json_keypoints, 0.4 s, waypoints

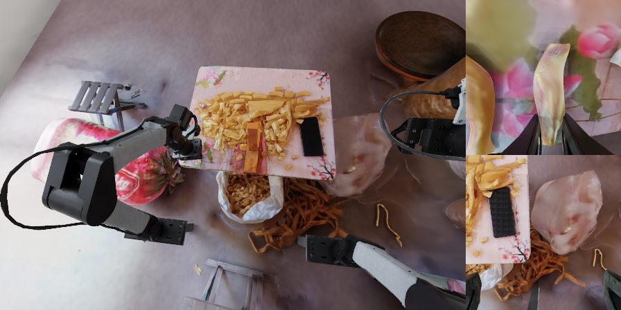R 271 -356 323, 49 -1 -87, -1 -100 1, 98. L 277 204 19, 0 -25 -97, 8 -97 25, 20. Camera 55 5 731, 32 9 -94, 11 -99 -5
{"right": {"points": [212.4, -354.4, 427.5, 271.6, -296.9, 322.2, 270.3, -415.1, 323.3]}, "left": {"points": [276.8, 234.0, 135.5, 278.7, 185.1, 24.1, 275.5, 223.7, 14.3]}}

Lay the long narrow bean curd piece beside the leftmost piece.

{"right": {"points": [212.4, -354.4, 427.6, 271.7, -296.9, 322.4, 270.4, -415.0, 323.4]}, "left": {"points": [277.2, 233.9, 135.3, 279.5, 178.4, 25.6, 275.2, 230.2, 12.4]}}
